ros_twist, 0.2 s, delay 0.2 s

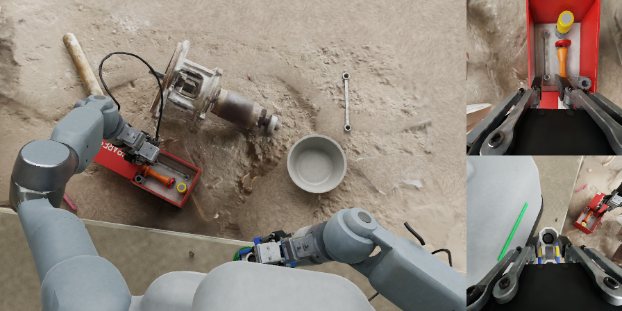R 127 4 339, -21 55 -81, 94 34 -1, 34. L 373 310 52, -12 -34 -93, -94 35 0, 25. Camera 100 44 1551, 21 3 -98, 14 -99 0

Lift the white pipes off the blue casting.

right_twist: {linear: {x: 0.000, y: -0.001, z: 0.114}, angular: {x: 0.00, y: 0.00, z: 0.00}}
right_gripper: {position: 0.000}
left_twist: {linear: {x: -0.006, y: 0.135, z: 0.164}, angular: {x: 0.15, y: -0.10, z: -0.10}}
left_gripper: {position: 0.042}
